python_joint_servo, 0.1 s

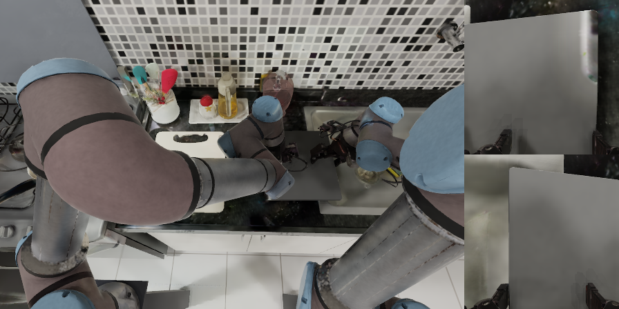R joints 69 -70 126 -141 -77 -21, 477 -312 26, 0 23 -97, 0 97 23, 88. L joints 37 -52 101 -149 -99 -53, 478 -146 25, 0 -24 -97, -1 97 -24, 88. Camera 72 1 806, 49 2 -87, 2 -100 -1
right.servo_j([1.199, -1.230, 2.206, -2.453, -1.349, -0.373])
right.gripper.move(0.088)
left.servo_j([0.648, -0.916, 1.760, -2.596, -1.719, -0.930])
left.gripper.move(0.088)

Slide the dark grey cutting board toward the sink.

right.servo_j([1.187, -1.223, 2.202, -2.448, -1.347, -0.386])
left.servo_j([0.643, -0.905, 1.743, -2.598, -1.723, -0.933])
